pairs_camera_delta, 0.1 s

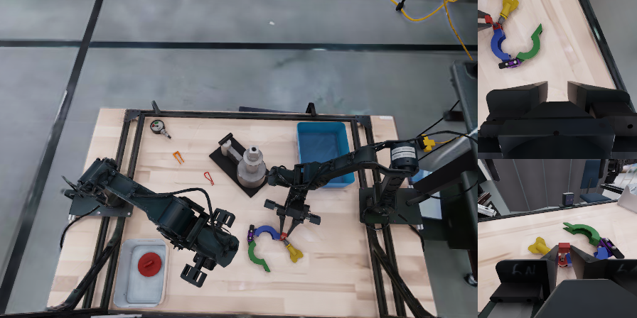R 150 240 957, -29 95 9, -95 -30 12, 16. L -47 246 753, 31 55 78, -43 81 -40, 22. Camera 1031, 1 -42 -91

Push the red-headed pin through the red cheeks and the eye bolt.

R: position x=+1 y=+3 z=+8 rotation rx=+1.8 ry=+1.0 rz=+0.1 grip=-16 | L: position x=+0 y=+0 z=+0 rotation rx=+0.1 ry=-0.1 rz=+0.0 grip=+1
